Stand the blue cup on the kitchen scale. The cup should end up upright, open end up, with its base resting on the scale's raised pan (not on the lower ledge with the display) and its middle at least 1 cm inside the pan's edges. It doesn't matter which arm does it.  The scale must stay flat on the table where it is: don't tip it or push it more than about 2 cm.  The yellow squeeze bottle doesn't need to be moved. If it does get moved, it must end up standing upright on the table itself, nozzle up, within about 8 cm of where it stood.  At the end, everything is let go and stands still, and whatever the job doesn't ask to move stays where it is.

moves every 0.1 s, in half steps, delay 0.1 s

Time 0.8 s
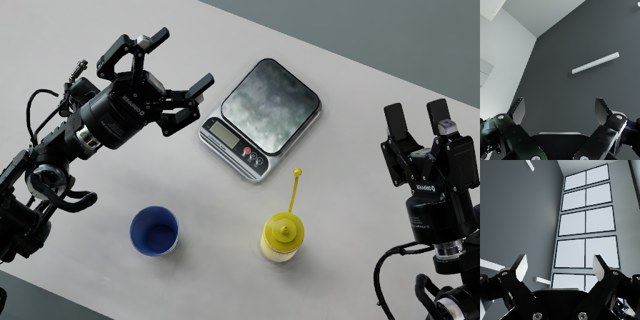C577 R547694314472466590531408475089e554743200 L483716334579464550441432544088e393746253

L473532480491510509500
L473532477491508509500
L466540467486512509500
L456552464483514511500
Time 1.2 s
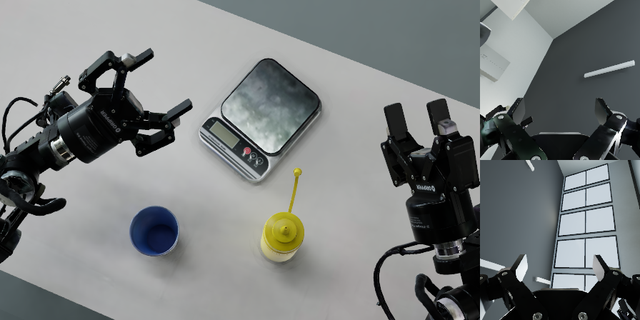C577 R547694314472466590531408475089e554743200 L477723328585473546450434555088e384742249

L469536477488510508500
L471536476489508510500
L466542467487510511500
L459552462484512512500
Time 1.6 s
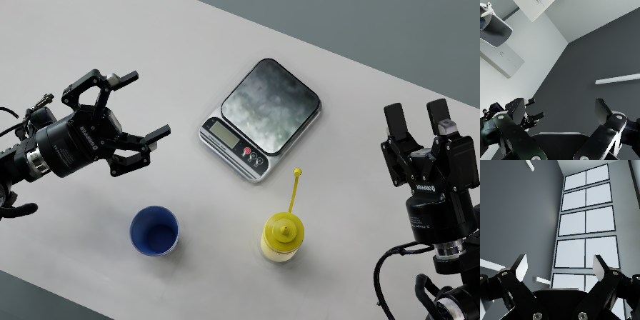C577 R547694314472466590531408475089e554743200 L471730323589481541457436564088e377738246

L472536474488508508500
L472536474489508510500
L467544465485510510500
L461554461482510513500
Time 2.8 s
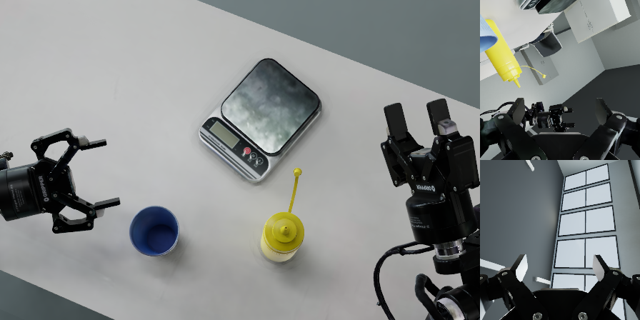C577 R547694314472466590531408475089e554743200 L453757302596511525483456588088e362720240

L478540473485506510500
L483540475485504510500
L483552466481504511500
L479560457477506513500
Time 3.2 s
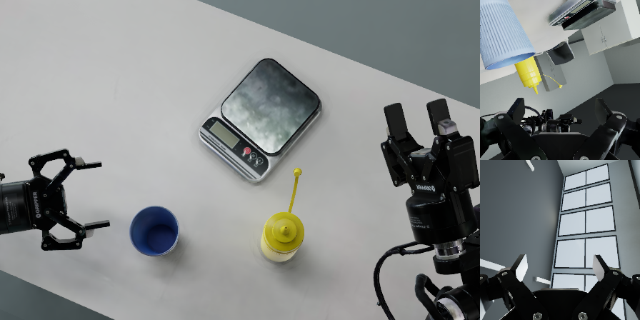C577 R547694314472466590531408475089e554743200 L449766295596521519489466593088e361716242

L483562460475504512500e501486520
L487560464475502512500e503488525
L490552469478504510500
L494532483487502506500
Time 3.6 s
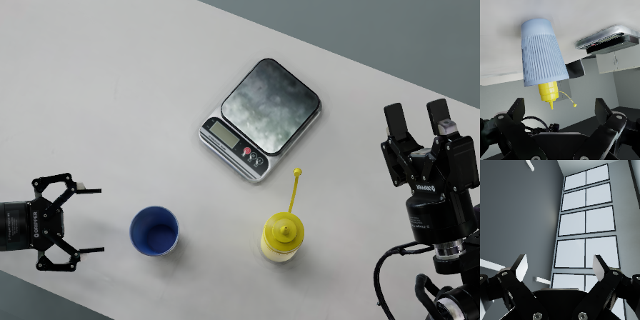C577 R547694314472466590531408475089e554743200 L446778287594532511494482598088e361714244

L500528487489500505500
L504528485488500503500e507500519
L504526485488502503500e507498523
L500520491491502504500
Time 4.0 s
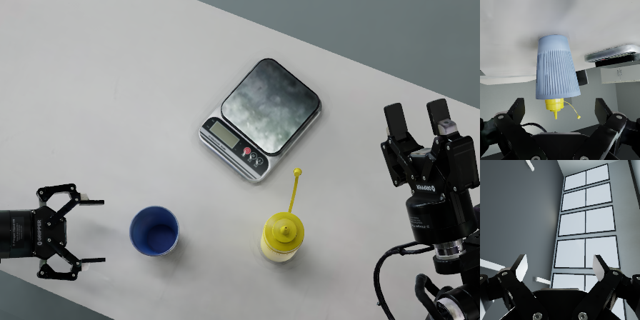C577 R547694314472466590531408475089e554743200 L446784283593535508495491599088e362715246

L500516496493500503500
L501516493495500503500
L503514492494500501500e506496517
L503514492494500501500e508494521
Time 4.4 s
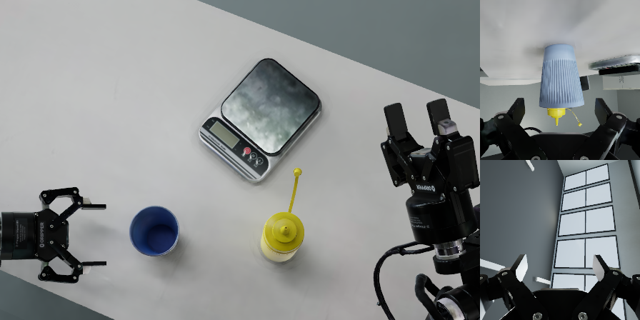C577 R547694314472466590531408475089e554743200 L446788282592538506495496600088e363715248

L499514494495502503500
L499508498
L502504499
hold
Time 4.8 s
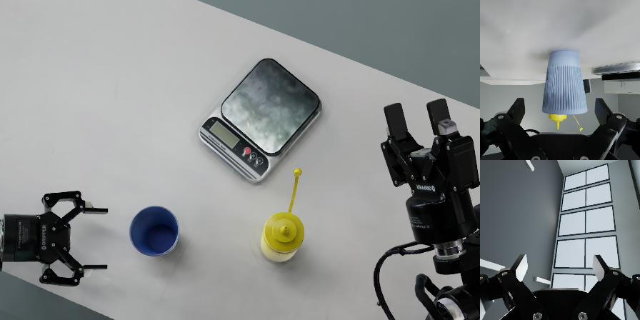C577 R547694314472466590531408475089e554743200 L446790281592539504496499600088e364715250

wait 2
L529510504
L555520509
L548512508
L548512508
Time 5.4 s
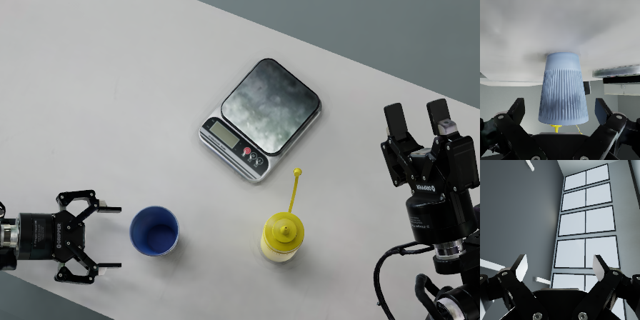C577 R547694314472466590531408475089e554743200 L451792282592539504496499600088e366719251

L556522511e527524525
L558518505e528524526
L548516503
L537514502
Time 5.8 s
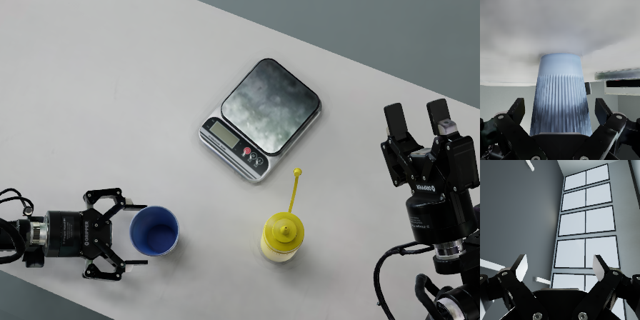C577 R547694314472466590531408475089e554743200 L463796284592539504496499600088e371724255

L530510501
L514506502499500503460
L504502500498500501460
L502498499500500500460
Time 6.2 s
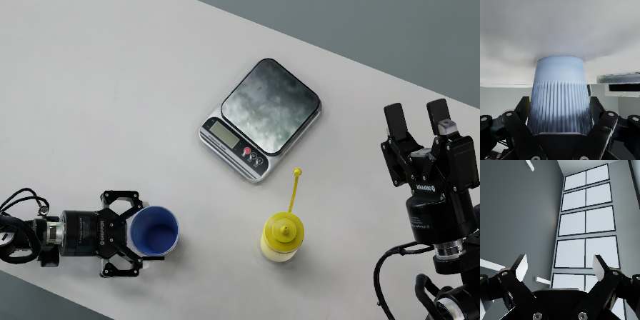C577 R547694314472466590531408475089e554743200 L467798284592539504496500600078e374727256

L500500500500500500460
L499500498500500500460
L497500499500500500460
L501470502
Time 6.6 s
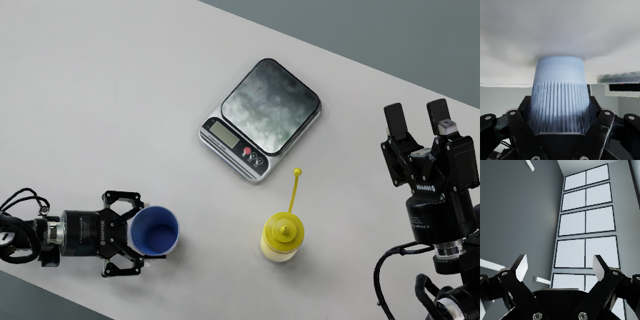C577 R547694314472466590531408475089e554743200 L467798284592539504496500600072e373726256

L502438504
L512418521
L520414532
L516444523
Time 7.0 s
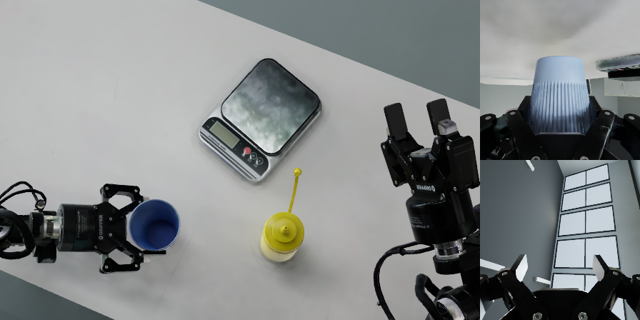C577 R547694314472466590531408475089e554743200 L469786286592540504495501600072e370720257

L504480509
hold
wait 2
L518492523500494500490
L535484545500490500490
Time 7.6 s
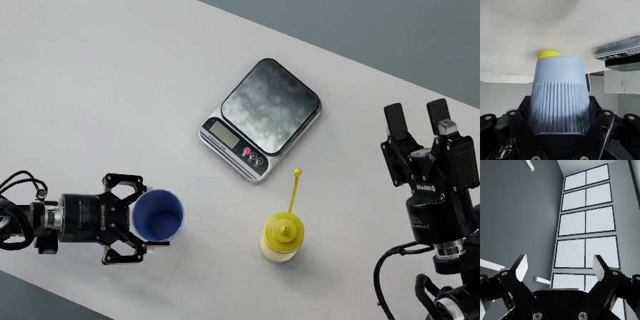C577 R547694314472466590531408475089e554743200 L471782289592540505495500600072e370718259

L549474556501488497490
L534482537502492499490
L534486537502492499490
L541488549502490499490
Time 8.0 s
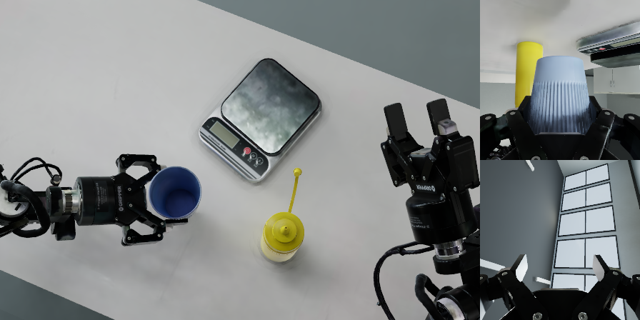C577 R547694314472466590531408475089e554743200 L478779297591540511488500599072e374720262

L550480558501488497490
L534486537501492497490
L534488537501492497490
L540492550500488500490
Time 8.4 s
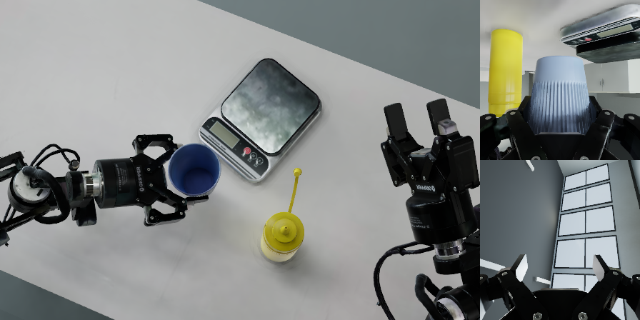C577 R547694314472466590531408475089e554743200 L485777306590540518481500598072e379723266

L551486560501488497490
L536490538501492497490
L534494537502492499490
L541496549500490500490
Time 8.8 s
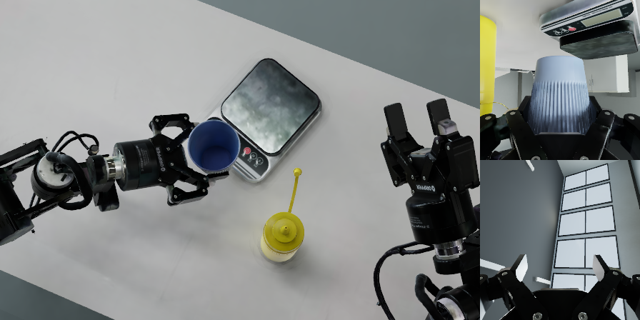C577 R547694314472466590531408475089e554743200 L492776315589539524474499597072e385726269

L550492558501488497490
L535492536501492497490
L534498534499492498490
L540504550500488500490
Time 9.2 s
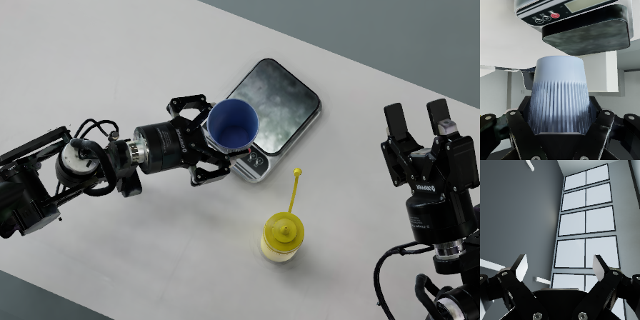C577 R547694314472466590531408475089e554743200 L500776325587539531467499594072e395729272

L550504558500488500490
L535500536500492500490
L533510531501492497490
L534522537499490498490
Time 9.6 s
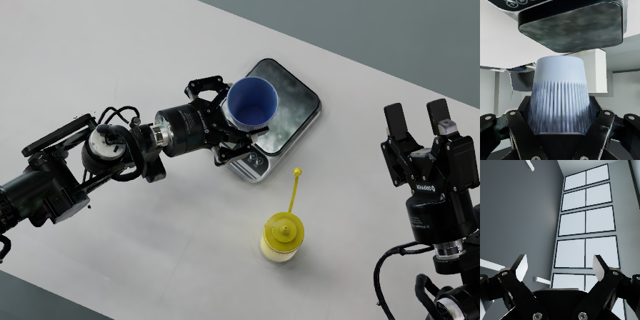C577 R547694314472466590531408475089e554743200 L506776334584540537461499592072e404731275

L537522535500492500490
L531514527500494500490
L522520518
L514522511
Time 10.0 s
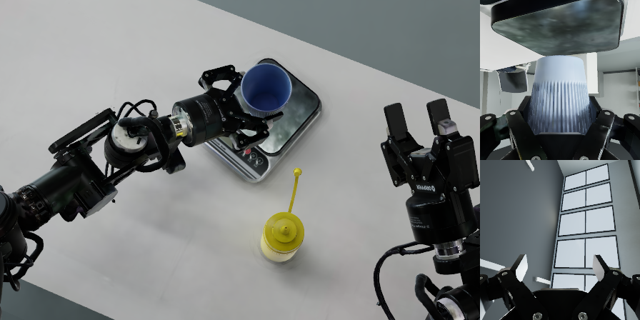C577 R547694314472466590531408475089e554743200 L512781342582539542454499589072e416732275

L510520506
L509516505
L508514503
L505508502
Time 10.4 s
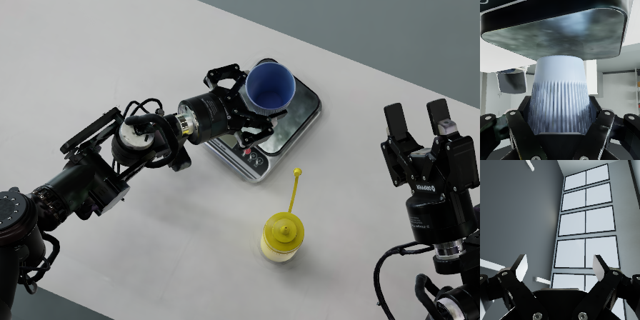C577 R547694314472466590531408475089e554743200 L514785343582540542454500589072e422733275

L504508500
L504510498
L504516498
L502510499
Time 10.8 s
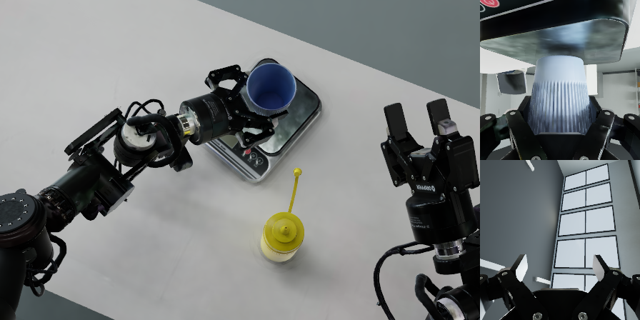C577 R547694314472466590531408475089e554743200 L514787344582539542454500589072e424733274

L504502498
hold
hold
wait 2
L499500498502498499516
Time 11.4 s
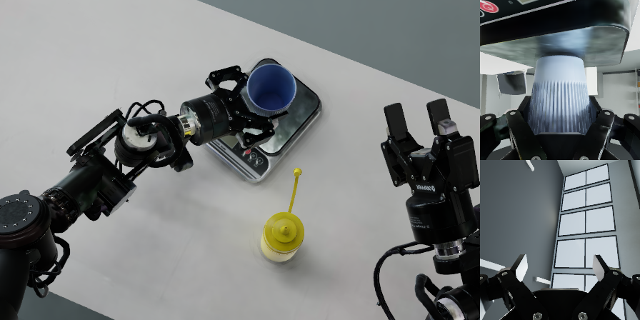C577 R547694314472466590531408475089e554743200 L514788344582540542454500589072e425733274

L499500498500498500516
L491502495500500500514
L482502495
L459498484
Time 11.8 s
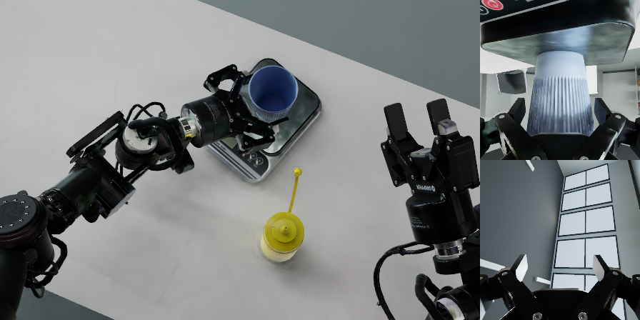C577 R547694314472466590531408475089e554743200 L514787343582539543454499589087e423734274

L440492473
L451496481
L453478481
L443456474
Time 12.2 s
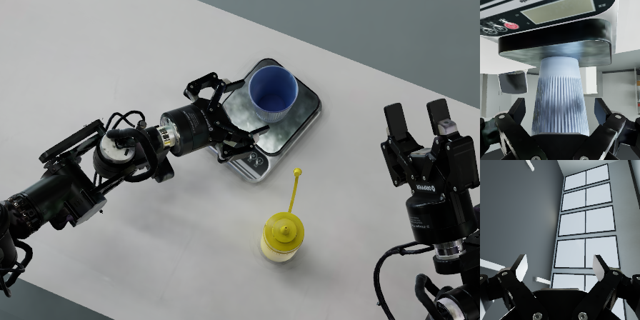C577 R547694314472466590531408475089e554743200 L506785338582539542454499589087e409734273

L447428481
L463410487
L482436495
L492478502
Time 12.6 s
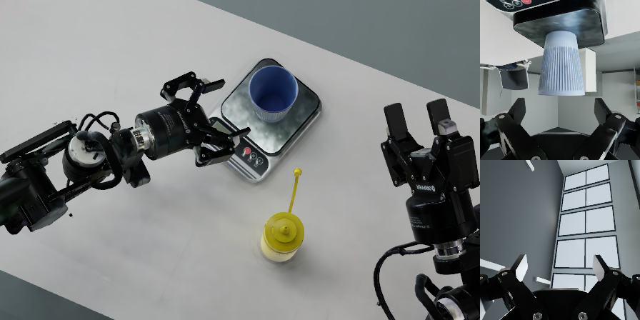C577 R547694314472466590531408475089e554743200 L498771334582539543454499589087e396729273

hold
hold
hold
hold
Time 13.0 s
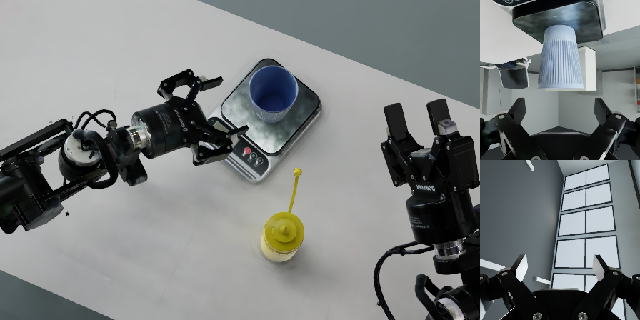C577 R547694314472466590531408475089e554743200 L498770334582539543454499589087e395728273

hold
hold
hold
hold
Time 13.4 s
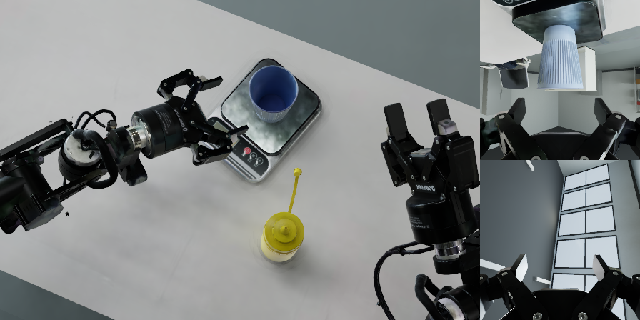C577 R547694314472466590531408475089e554743200 L497770334582539543454499589087e395728273

hold
hold
hold
hold
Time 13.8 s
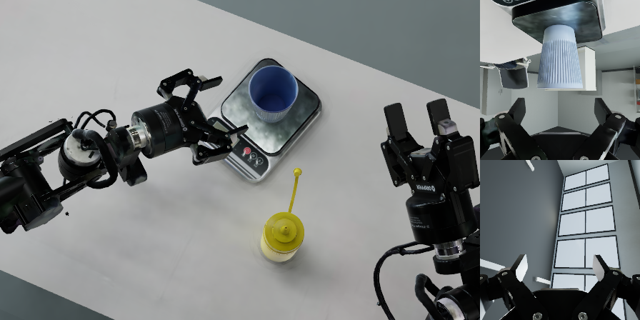C577 R547694314472466590531408475089e554743200 L497770334582539543454499589087e394728273

hold
hold
hold
hold
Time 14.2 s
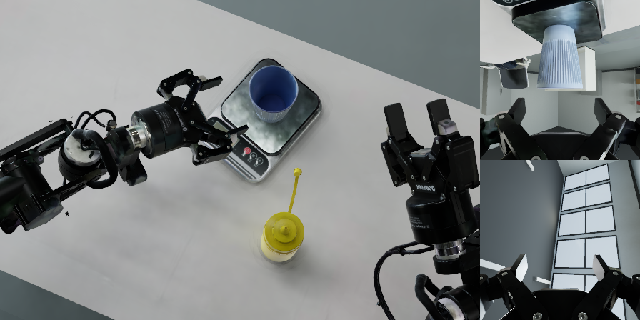C577 R547694314472466590531408475089e554743200 L497770334582539543454499589087e394728273

done
